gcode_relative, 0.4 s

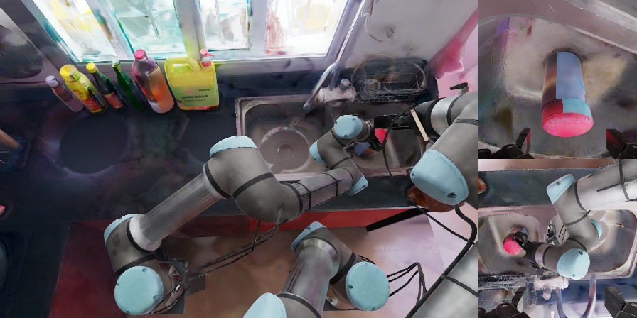R 373 -360 412, 46 2 -89, 1 100 3, 87. L 541 -516 36, 27 -65 -71, 92 39 0, 87. Camera 38 22 987, 40 1 -92, -2 -100 -2

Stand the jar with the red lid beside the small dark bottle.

T1 G91 G1 X0.0 Y0.0 Z0.0 A0.0 B0.0 C0.0 S87.4
T2 G91 G1 X11.2 Y-25.2 Z-26.2 A0.0 B0.0 C0.0 S87.6
